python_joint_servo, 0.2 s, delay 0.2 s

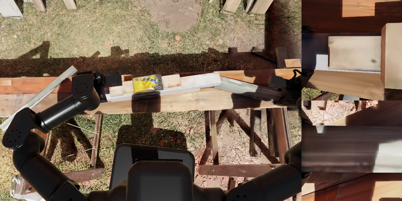R joints -74 -70 95 -46 -9 -5 73, 420 -656 41, 0 0 -100, 94 -33 0, 68. L joints -74 53 -87 -111 -2 65 -79, 458 263 59, 1 0 -100, -99 -12 -1, 63. Camera 158 13 1015, 26 -1 -97, -2 -100 0
right.servo_j([-1.296, -1.223, 1.664, -0.805, -0.160, -0.094, 1.277])
right.gripper.move(0.068)
left.servo_j([-1.289, 0.932, -1.523, -1.940, -0.039, 1.131, -1.378])
left.gripper.move(0.063)

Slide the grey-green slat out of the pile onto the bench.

right.servo_j([-1.275, -1.226, 1.660, -0.781, -0.200, -0.053, 1.266])
right.gripper.move(0.027)
left.servo_j([-1.279, 0.929, -1.527, -1.938, -0.040, 1.133, -1.371])
left.gripper.move(0.022)
